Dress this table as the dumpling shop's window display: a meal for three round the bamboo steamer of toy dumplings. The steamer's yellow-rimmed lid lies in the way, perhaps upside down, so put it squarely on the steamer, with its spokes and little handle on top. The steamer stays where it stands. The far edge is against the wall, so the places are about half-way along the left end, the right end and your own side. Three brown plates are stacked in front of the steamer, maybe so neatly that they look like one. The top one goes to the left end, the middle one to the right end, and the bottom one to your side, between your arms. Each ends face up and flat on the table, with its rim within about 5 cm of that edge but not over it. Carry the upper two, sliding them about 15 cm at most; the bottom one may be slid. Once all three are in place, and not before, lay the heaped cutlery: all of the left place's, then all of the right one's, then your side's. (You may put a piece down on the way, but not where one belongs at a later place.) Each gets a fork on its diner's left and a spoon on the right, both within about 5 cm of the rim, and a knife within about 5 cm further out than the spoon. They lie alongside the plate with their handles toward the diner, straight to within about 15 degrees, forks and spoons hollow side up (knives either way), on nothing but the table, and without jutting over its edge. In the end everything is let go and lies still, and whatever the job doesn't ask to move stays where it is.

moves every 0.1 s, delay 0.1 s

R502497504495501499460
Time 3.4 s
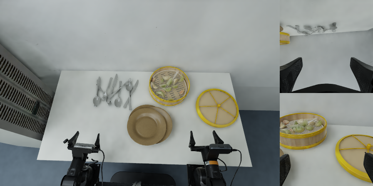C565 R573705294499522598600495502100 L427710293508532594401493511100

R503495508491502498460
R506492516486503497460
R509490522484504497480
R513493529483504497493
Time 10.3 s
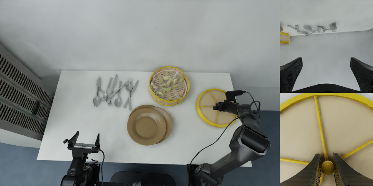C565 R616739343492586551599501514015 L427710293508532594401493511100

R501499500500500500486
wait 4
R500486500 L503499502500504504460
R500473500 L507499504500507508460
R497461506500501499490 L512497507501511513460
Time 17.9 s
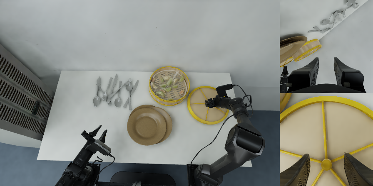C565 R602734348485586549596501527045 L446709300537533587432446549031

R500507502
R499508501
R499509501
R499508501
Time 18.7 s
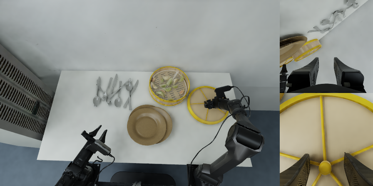C565 R603738349485586550596501527045 L446709300537533587432446549031

hold
R498500501
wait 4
R500500500500500500460
R500499500500500500460
R500499500500500500471
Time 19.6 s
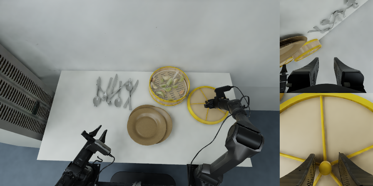C565 R602738349485586549596501527015 L446709300537533587432446549031

R500500500500500500486
R500500500500500500486
R500499500500500500486
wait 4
R501487500 L505501500501504504500
R501474499 L510502501503507508500
R502462499 L517503501505512513500
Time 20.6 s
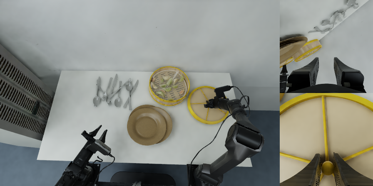C565 R602738348485586548596502527015 L446710300537534586434445551031

R503452501 L523503501507516516500
R505448502503501499490 L526505500508518517500
R505448501503502499490 L528504499509519516500
R502451506502505498490 L527505499510520516500
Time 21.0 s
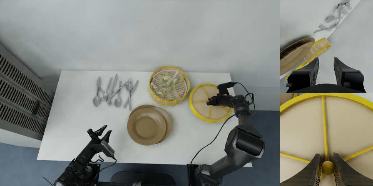C565 R602725348484586548596502528015 L454712300547536581455432557031

R500452512501508497490 L527507499510520515500
R490459516500510498490 L525510499509521515500
R480464517500511499490 L522511499509521515500
R469473514500511500490 L518512499509520514500
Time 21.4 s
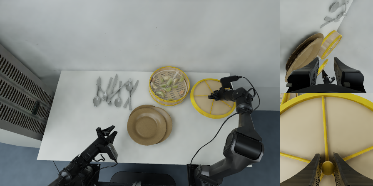C565 R600714352490588546598501519015 L462716300557539572480422559031

R463478511500510500490 L517511498510520514500
R473482507501507500490 L512504500508515509500
R473485505501506500490 L509503500507514508500
R470487505501506500490 L508504500507514508500
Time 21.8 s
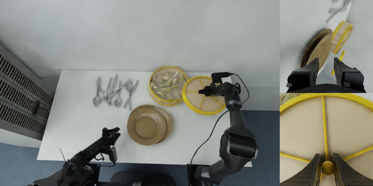C565 R588713354493590543599503510015 L466720299565542563500417555031

R469487505501506499490 L508505499507514508500
R464487506501506500490 L507505498507514508500
R463488508501505499490 L506505498507515508500
R463489508502505500490 L505505498507515508500
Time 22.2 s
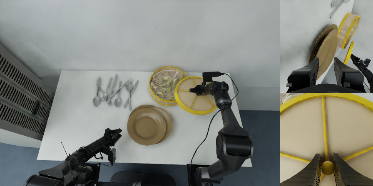C565 R575712354496591541600503505015 L468724298570546555516415551031

R463490512502506499490 L504506497507515508500
R463491516502506499490 L503506496507515508500
R463490518502506499490 L502507496507515508500
R464488522504507499490 L504507497507515507500
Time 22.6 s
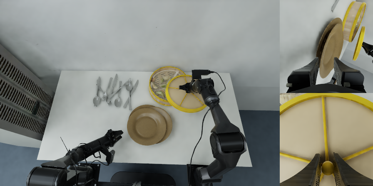C565 R562711358499591540600501499015 L469726296574549546530415543031

R465487525505507499490 L505508499506515507500
R467486528506508499490 L506508500506514507500
R480487520505506499490 L504505502505509504500
R484488519506506500490 L507505504504505502500
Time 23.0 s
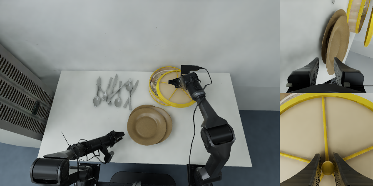C565 R550710365503590543600501492015 L470729295577552537541415534031

R486488520506505500490 L509504506503503501500
R486488522507505500490 L510503508503502501500
R487488519507505500490 L509502508
R490488515506504500490 L507502507
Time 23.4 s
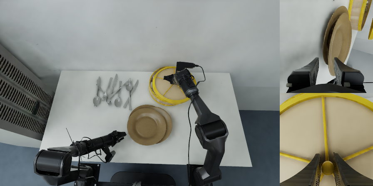C565 R546710371506589546599501486015 L473731296577552536542415532031

R494492512505503500490 L504501506
R496495510504502500490 L503499504
R498497509504502499490 L502498504
R498497510505501499490 L502498503
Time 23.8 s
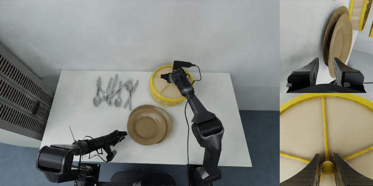C565 R543711372507588547599501484015 L473732296577553536543415532031

R498496510505501500490 L502498503
R497495511506500500490 L502498503
R497494510505500500490 L501499503
R498492508505500500490 L500499502
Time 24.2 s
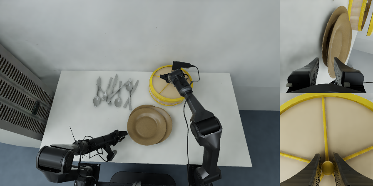C565 R543714374508588547598500482015 L474732297577552536543415531031

R499490507505500500490
R499488507505499501490
R499489507505499500490
R500489506504499500490
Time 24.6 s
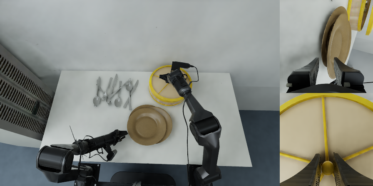C565 R542714374508587548598501482015 L474732297577552537543415531031

R500490505504500500490
R500491503
R500493502
R500494501
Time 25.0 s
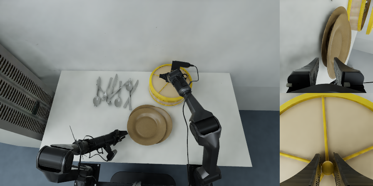C565 R543713375509586550598500482015 L474732297577552537543415531031

R500495500
R500497500
hold
hold
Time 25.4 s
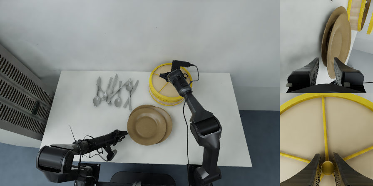C565 R542712375508586551598501482015 L474732297577552537543415531031

hold
R500504503
R500508506
R501512508500500501490
R502517510
R503517507
